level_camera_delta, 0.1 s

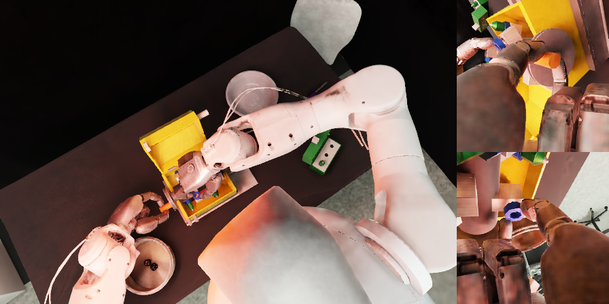R -87 885 127, -1 97 -24, 100 0 -8, 19, tips -50 -79 195, -48 -106 196, -28 -77 96, -8 -81 89, 10 -88 81. L -178 906 93, 64 76 11, -57 37 73, 15, tips -49 81 192, -48 104 192, -29 79 95, -10 81 92, 9 87 81. Camera 1038, 0 96 27, 100 0 0

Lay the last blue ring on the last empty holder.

R500503499500500500481t500500500i500500500 L500500500500500500485t500499500
